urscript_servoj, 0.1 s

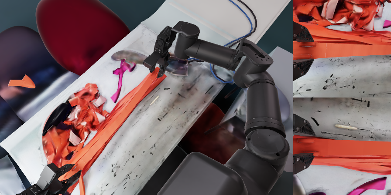R joints 119 -119 -119 -88 4 11 87, 497 -327 125, -3 17 -98, 97 22 1, 36. L joints 46 99 33 -121 44 28 -45, 378 264 129, 10 -49 -86, -98 -19 -1, 36. Camera 187 19 917, 28 -25 -93, -68 -74 0
servoj([2.0706, -2.0812, -2.0818, -1.5327, 0.0689, 0.1857, 1.5125]) # right
rq_move(169) # right
servoj([0.8086, 1.7227, 0.5727, -2.1190, 0.7664, 0.4815, -0.7781]) # left
rq_move(169) # left

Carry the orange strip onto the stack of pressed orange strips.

servoj([2.0679, -2.1100, -2.0757, -1.5053, 0.0798, 0.2005, 1.5071]) # right
rq_move(200) # right
servoj([0.8521, 1.7801, 0.5733, -2.0516, 0.7809, 0.4069, -0.7665]) # left
rq_move(200) # left
